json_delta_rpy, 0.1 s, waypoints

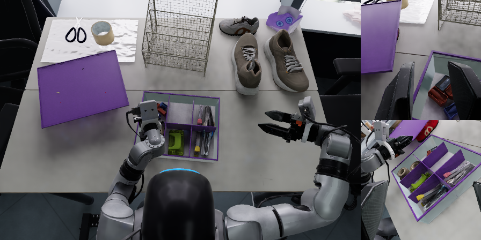R 286 -240 228, 41 87 -27, 69 -49 -54, 77. L 378 119 129, 91 27 -30, 26 -96 -10, 28. Camera -2 7 851, 41 -1 -91, 1 -100 1

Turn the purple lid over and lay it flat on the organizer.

{"right": {"position": {"x": 0.0, "y": -0.5, "z": 1.2}, "rotation": {"roll": -0.1, "pitch": -0.4, "yaw": -0.1}, "grip": 0.97}, "left": {"position": {"x": -8.6, "y": 3.6, "z": 7.5}, "rotation": {"roll": 2.3, "pitch": -6.8, "yaw": 3.3}, "grip": 0.39}}
